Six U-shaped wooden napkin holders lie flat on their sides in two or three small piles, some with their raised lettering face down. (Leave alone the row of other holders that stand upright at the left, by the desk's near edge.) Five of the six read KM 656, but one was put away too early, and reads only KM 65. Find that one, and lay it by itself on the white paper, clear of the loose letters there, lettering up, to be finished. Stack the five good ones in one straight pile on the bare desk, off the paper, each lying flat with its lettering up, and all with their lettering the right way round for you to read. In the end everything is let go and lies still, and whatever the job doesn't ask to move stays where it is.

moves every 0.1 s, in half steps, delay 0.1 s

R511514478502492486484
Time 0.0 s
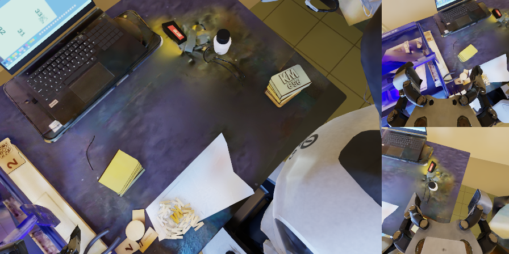C573 R546670403429559538548501588121e652668344 L424663245465557575592506539120e504670169

R520528458505486471484
R533542427506474454491
R545554402508464442500e544408529
R550562393504456438500e540386537
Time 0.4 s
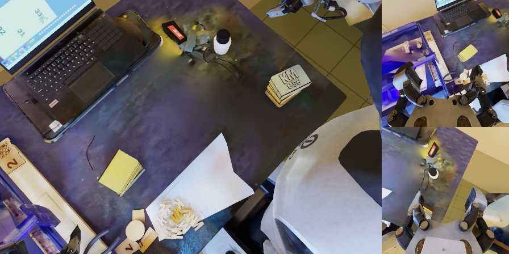C573 R552678389444577529530486595106e656657348 L424663245465557575592506539120e504670169

R556568391501450435500
R554570392495448437500
R553572393492446439500e461256560
R553570413492448445500
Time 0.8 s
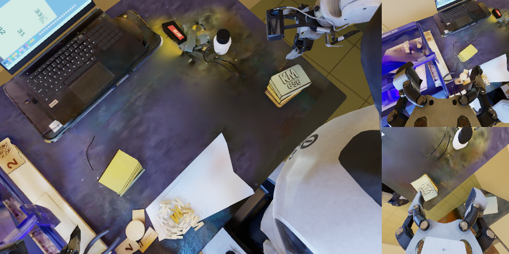C573 R561690368470595512492485599106e657634356 L424663245465557575592506539120e504670169

R553578416489448448500e387340548
R541566439487462462500
R525550461489474473500
R512526483494488487500
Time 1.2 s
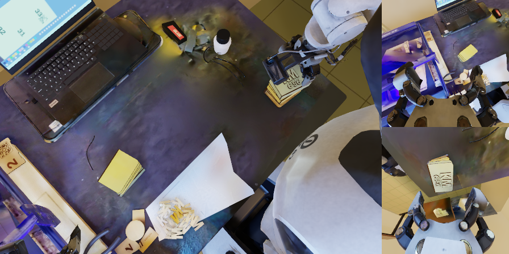C573 R570703353498600499459500591106e642604364 L424663245465557575592506539120e504670169

R503510495
hold
hold
hold
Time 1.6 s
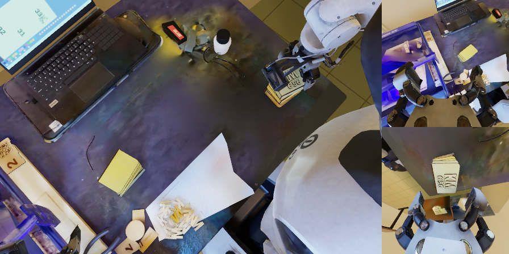C573 R571706352502600498456503590106e636602366 L424663245465557575592506539120e504670169

hold
R502526499
R502550499
R506560498
R506558498
R506546498
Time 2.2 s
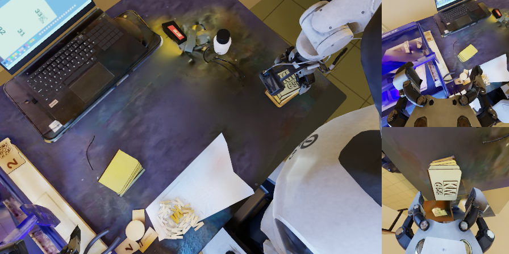C573 R570715352501600498457502590106e632604368 L424663245465557575592506539120e504670169

R505534496
R502520499500500500460
R500512500500500500460
R501506502500500500460
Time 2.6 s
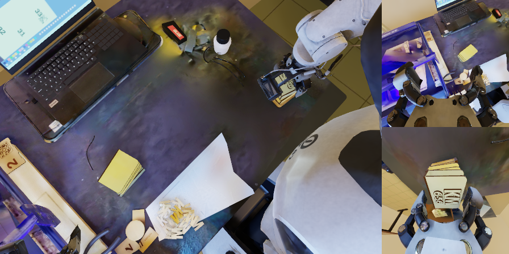C573 R571721352501600498457503590084e629606370 L424663245465557575592506539120e504670169

R501502502500500500460
R501502502500500500460
R501502502500500500460
R501488502
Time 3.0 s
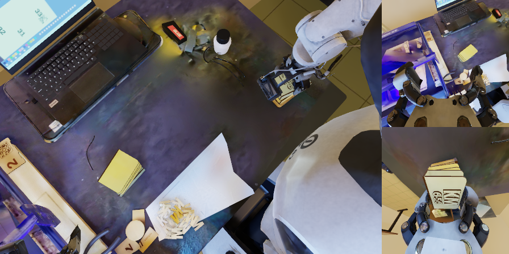C573 R571721352501600498456503590075e629606370 L424663245465557575592506539120e504670169

R501472502
R498446501
R497432500
R494454502
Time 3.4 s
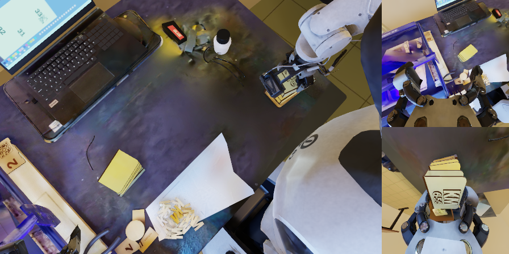C573 R571714352503600497457504590075e632604369 L424663245465557575592506539120e504670169

R495484504
hold
hold
hold
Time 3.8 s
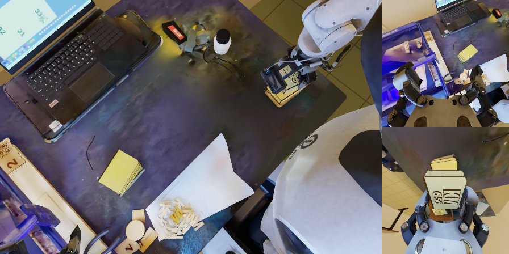C573 R571710352501600498457503590075e633603367 L424663245465557575592506539120e503669168

hold
R475498492500498500490 L508510517494496492500
R449498485500496500490 L519518533487492484500
R410504478502490499490 L533532560480490475500e452436466
R385510469502486499490 L542546574472484469500e426404462
R370518463500484500490 L551566579463482463500
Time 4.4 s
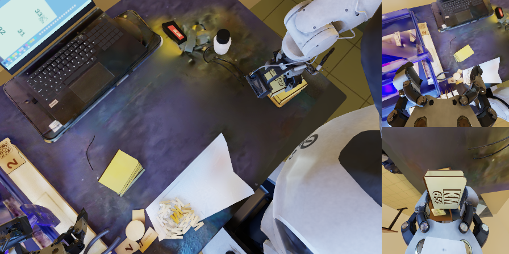C573 R554710348502600498452502588075e614600369 L429669255469571563587495549120e494658166

R368522460500486500490 L552572584461480462500
R366528462500486500490 L547576580461476465500
R365530460500486500490 L539580571458474470500e387446602
R366536459500486500490 L533594563452464469500e406534645
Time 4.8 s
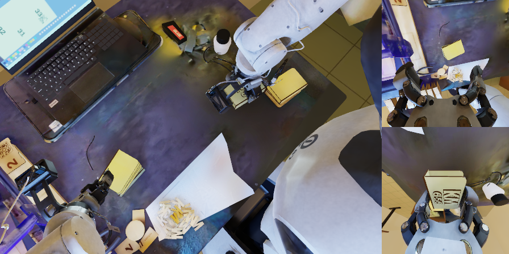C573 R531714342502600498445502583075e589603367 L439681269480588544578487561120e475640170

R368538457500486500490 L542604584448460465500e403534679
R382540462498488501490 L550600593451464468500e406498683
R393542466498488501490 L541596585449466475500e418470679
R421536476500492500490 L523578561453474484500e440462649
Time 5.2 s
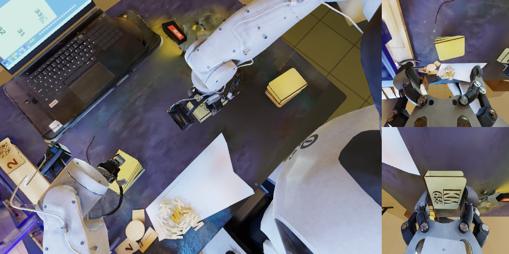C573 R503722334502600498436503577075e566613357 L446700280495599515559491580120e463642192

R444530481500494500490 L510560538462480492500e462466615
R471518490e472508471 L498526517483492498500
R491508495e486496483 L495504504
hold
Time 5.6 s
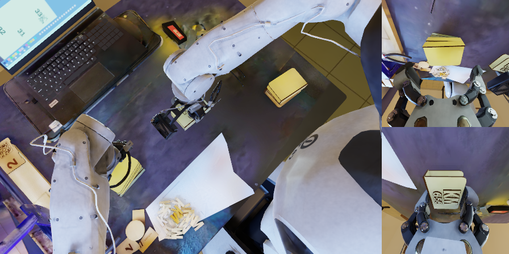C573 R496726331502600498434503575075e558618351 L447707285498600499552502586120e457639208

hold
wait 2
R497518497
R497538497
R502544496
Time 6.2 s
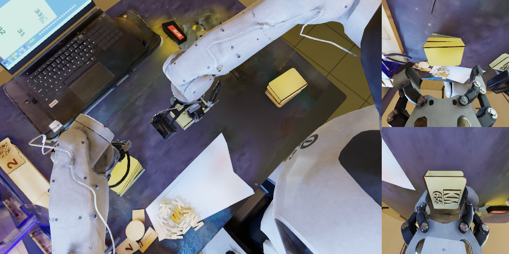C573 R495728332502600498434502575075e557618350 L447707285498600499552502586120e457638208

R503538497e484508480
R502528499e482498478
R503518503
R500510503502502499530
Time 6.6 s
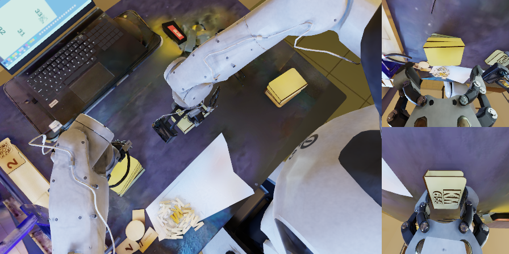C573 R496735331502600498434503575075e554620347 L447707285499600499552502586120e457638208

R502506499500500500530
R503504497500500500525e494492489
R503504497500500500507e494490489
R500500503
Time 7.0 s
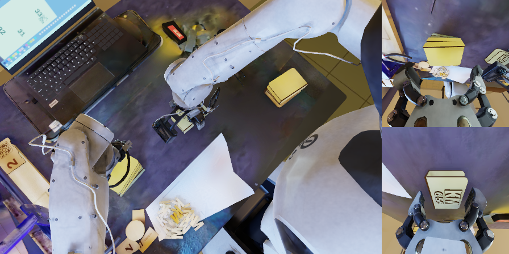C573 R496736331502600498434503576104e554620346 L447707285499600499552502586120e457638208

hold
hold
hold
hold
hold
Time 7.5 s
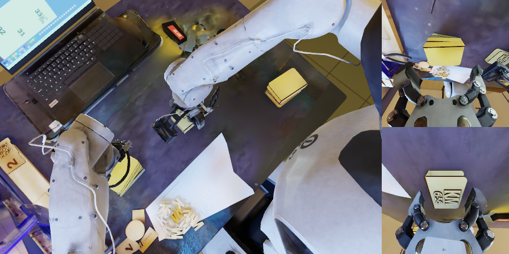C573 R496736331502600499434502575104e553620345 L447707285499600499552502586120e457638208

hold
hold
R499476498 L500500500500514500484
R500452500 L502500499500530500484
R503418507495500507500 L500498500501542502490
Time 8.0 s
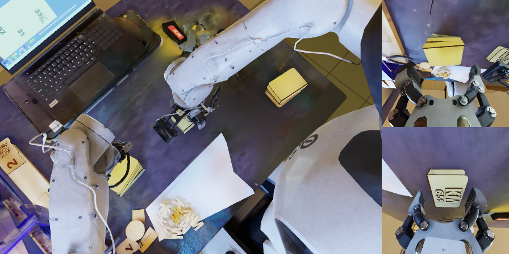C573 R496733331502600498434503575104e555617346 L447707285499600499558501581111e457638208

R510396515492500512500 L499496498500552503500e493474501
R528386534489502514500 L496496498500556503500e493468501
R544388544487502516500 L495494497500558503500
R560402562487502516500 L497496497500558500500
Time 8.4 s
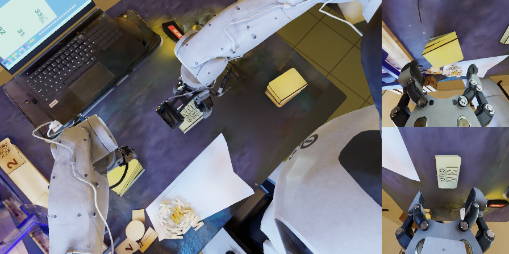C573 R502711336494599490434503575104e570601355 L448707285498600500588501547105e456634208

R568412566488500517500 L497498497500556500500
R579426575488502517500 L495498497500556503500e496474501
R582434576487502516500 L495496497500556503500e496470501
R585446580487502516500 L497494497500558500500
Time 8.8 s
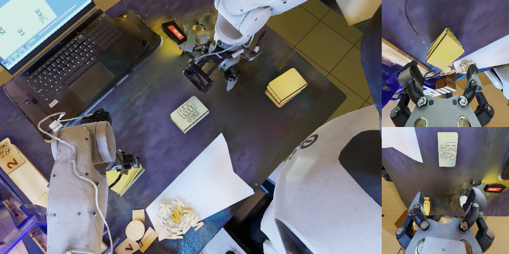C573 R517695350483596480433503574104e596593364 L448706285498600501600502505105e455631208

R584452581487504516500 L499496498500558500500
R577464574489504514500 L496498498501556502500
R568472566490504513500 L499498498501554502500
R552482548492502509500 L499498496501544502500e497474500
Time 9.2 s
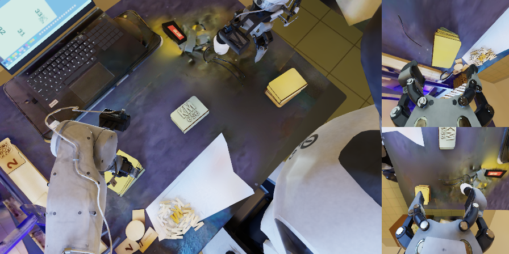C573 R532688363475593473433503574104e619595368 L448706285499600502595501468105e455629209

R537488540496502508500 L499498498500536500500e497470503
R518494522 L495498497498518501500
R505498509 L496500501
hold
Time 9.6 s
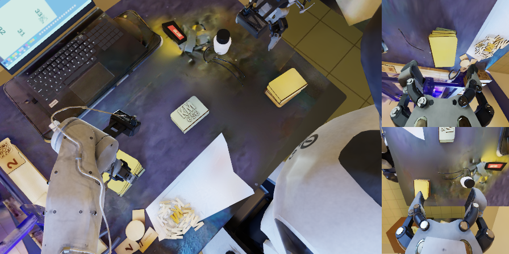C573 R538686369471591471433503574104e629599368 L448706285500600501586501449105e455626209

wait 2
L496524501
L494548502
L500560497
L503558497
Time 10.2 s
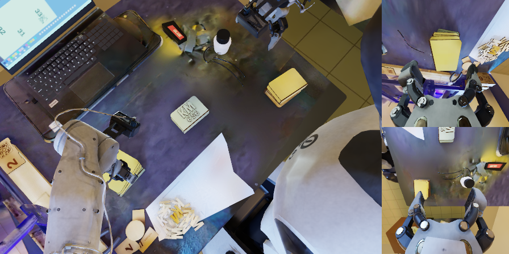C573 R538686369470591471433502574104e629599368 L447713286499600502586502449105e455628210

L503546497
L502536496
L500522497500500500460
L503514497500500500460e499492506
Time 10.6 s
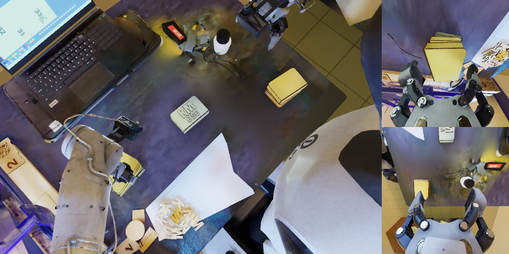C573 R538686369470591471433502574104e629599368 L447719285499600502586502449099e455630211

L502506499500500500460e498490504
L499500498500502500460
L500502500500500500460
L500502500500500500460
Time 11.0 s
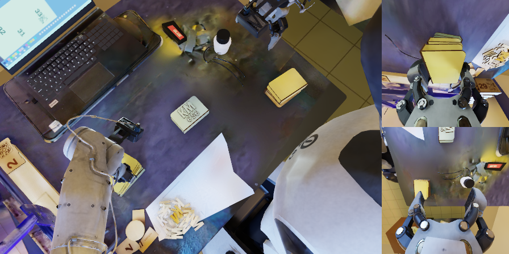C573 R538686369470591471433502574104e629599368 L447721285499600502586502449076e455630212

L499486498
L499470498
L500446500
L500430503
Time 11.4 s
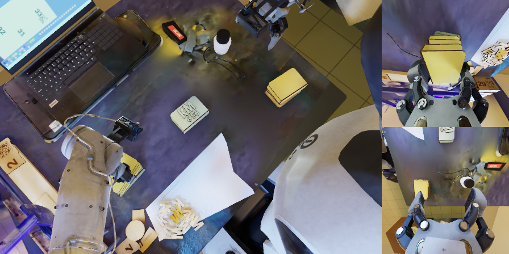C573 R538686369470591471433502574104e629599368 L447717285499600501586501449076e455628211

L498452504
L498482504
hold
hold
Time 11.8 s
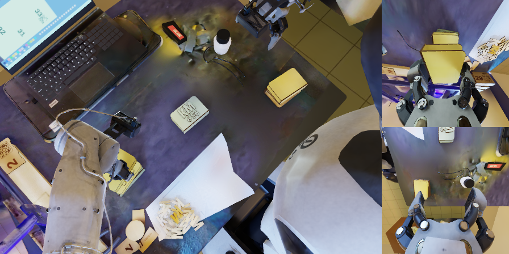C573 R538686369470591471433502574104e630600368 L447710285499600502586502449075e454625209

R491496489492500506516 L517484512508488488490
R484492480486500514516 L534470526518476475490
R476498468479502522510 L548460546527464463490
R470502460474500529500 L561456556531456452490
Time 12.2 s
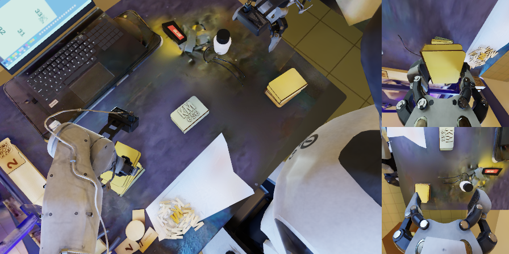C573 R535684366463586465433502574119e631602368 L453706289512599511591494459075e455625207

R465508451470500532500 L566462560527454447490
R463510448467500532500 L569470560524456444490
R463514448467500532500 L572476560521460440490
R463518450468500534500 L572480557515462436490
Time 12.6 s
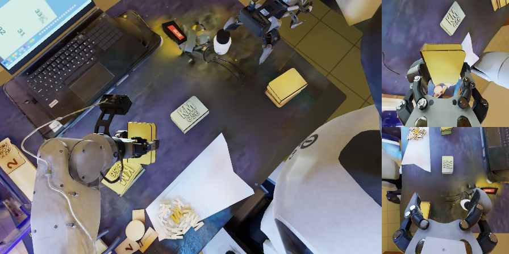C573 R525684355442562446432501574119e633613370 L471697304545579542589456488075e456629204

R464520449467500532500 L573484562511466434490
R464520449467500532500 L577486564512470432490e510564515
R464522449467500532500 L576490562508476430490e513576523
R466524448467498532500e431532517 L577490561507480425490
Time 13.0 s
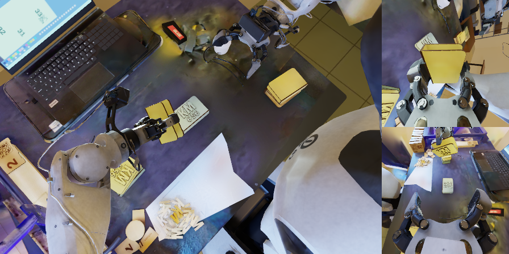C573 R518684347430534437433500574119e629621372 L484693316563551558563423499075e457637206

R469524453470498527500e424526515 L576488562505484427490
R476526458478498520500 L573492559503488428490
R479520468483498517500 L559494548503494443490
R484514474484498513500e446516503 L546498535500498459490
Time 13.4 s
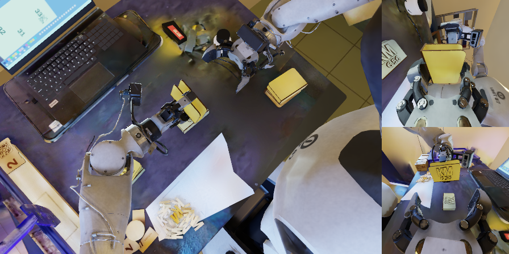C573 R511687338427504432432500573119e616628375 L501690329574509566512401500075e461652215

R490510485492500506500e463500502 L521496519501498479490e518534516
R500512490 L507500505e511520504
hold
hold
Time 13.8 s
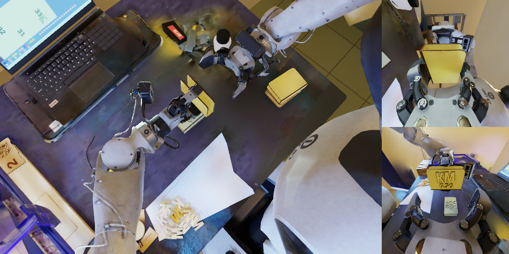C573 R510688337426500432432500574119e611630375 L504689332574502567502400500075e464658218

hold
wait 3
R479498481
R458496464
R455496454e438486496
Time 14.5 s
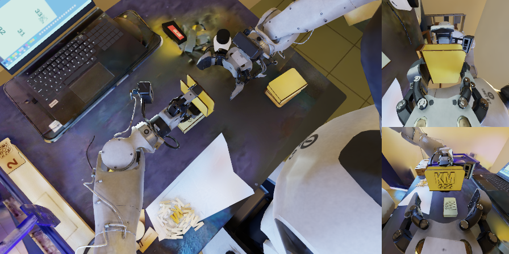C573 R506687334426500433433500574119e607629375 L504689332574502567502400500075e464658218

R459500456e434482494
R468502464
R476500473
R485500484
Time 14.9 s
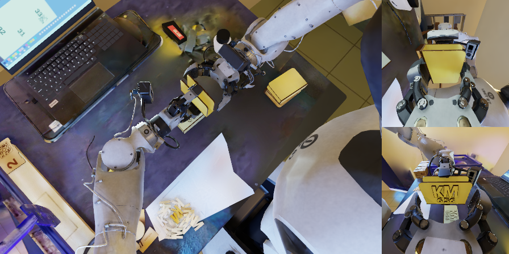C573 R499687327426500432432500574119e599627374 L504689332574502567502400500075e464658218

R491502489e464480493
R496502495499498498460e469480494
R500502497503496497460
R500500500500500500460
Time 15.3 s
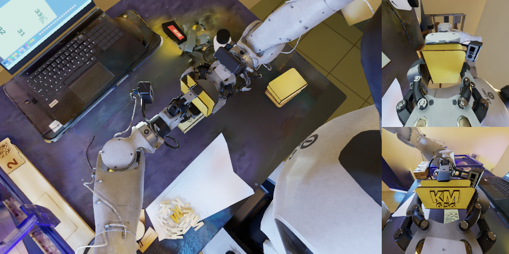C573 R497687326427500432432501573113e594625373 L504689332574502567502400500075e464658218

R502500499500500500460
R502500499500500500460
hold
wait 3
L500500500500500500530
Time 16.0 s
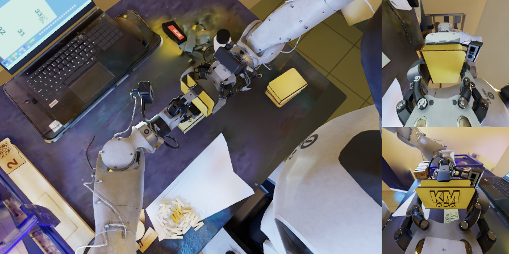C573 R497687325427500432432501573113e594625373 L504689332574502567502400500075e464658218

L499500498500500500530
R514500514500500497490 L483500485500500503525
R528502529499500493490e504472499 L469500474499500506508
R528508534498504468490e506442498 L453504464500502528500
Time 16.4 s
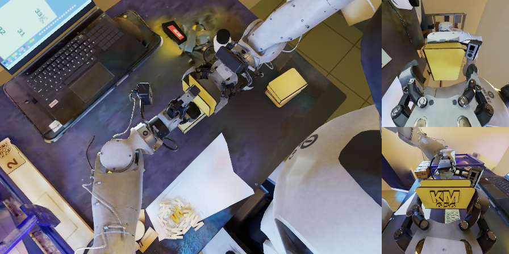C573 R499688327427501432432502573113e595623373 L502689330574503567504400500103e464656216

R521516526499504444490 L448506457501504548500
R507520518498508434490 L437508451499506562500
R494530512499512429490 L432514444498512571500
R490534500501518428490 L428514443497518572500
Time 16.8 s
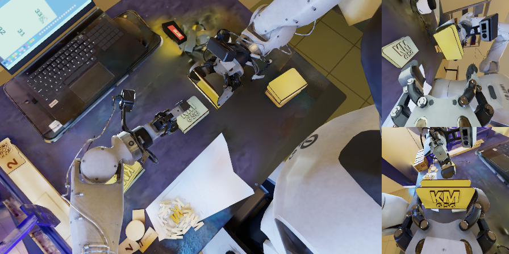C573 R502693332430530436444532576113e593609370 L491693320571531563540408500104e460647208

R486534498502522429490 L428516443495520571500e494462467
R486536496505526429490e434436443 L429520444492526570500e497472477
R485538497506530431490e436452443 L430520446492530566500
R484534493507536435490 L432520447489534563500
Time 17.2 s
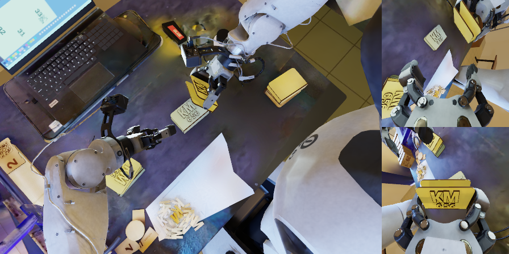C573 R500704332447569450490553584112e579595359 L474699306552571547584446491104e458638202

R481534495512540439490 L432524444485536561500
R481534492516542441490 L432528444481540559500
R480534491519546444490 L432530444478544556500
R481536489521548450490e433524446 L437532451475544551500
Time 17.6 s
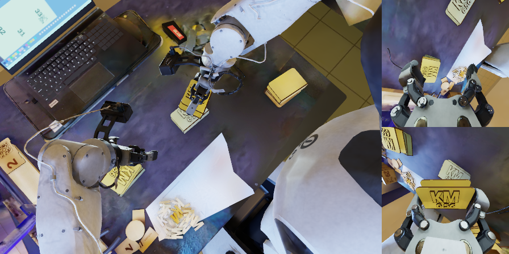C573 R498712333469590471536539584112e567592348 L460705295528592527594479472104e456634203

R484540490524550453490e433542449 L441536452472544548500
R487534490523544461490 L457532463476538537500
R487530490522536470490 L470528473480528526500
R489518493511518486490 L486514486489514512500
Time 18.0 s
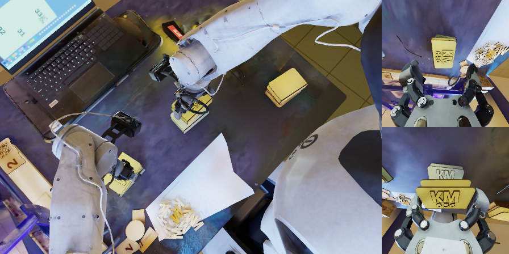C573 R496719334495600495572507569112e555598338 L449712286502600505585501448104e456633207

R492508493e497518505 L497504497
Re504508515
hold
hold
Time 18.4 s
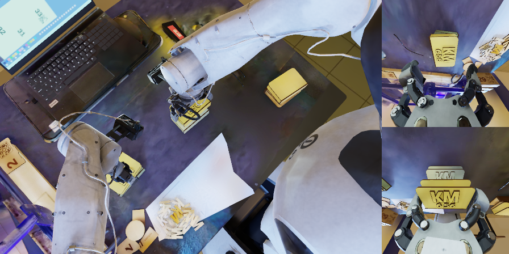C573 R496721333498600498575502566112e552602336 L447713285500600502583501445104e456634209

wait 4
R498518501 L500524500
R498538501500502500490 L500548500
R503544500 L503560495
R503538497e499540518 L502558496
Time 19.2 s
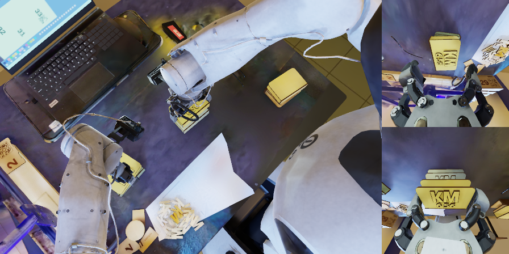C573 R495725333498600498576503565112e551605337 L447719285499600502583502444104e456635210

R500526497e504532520 L502546496
R499520496 L503536497e499502508
R499510498500500500514 L502522499500500500460e498496507
R500504500500500500509 L497510500500502503460
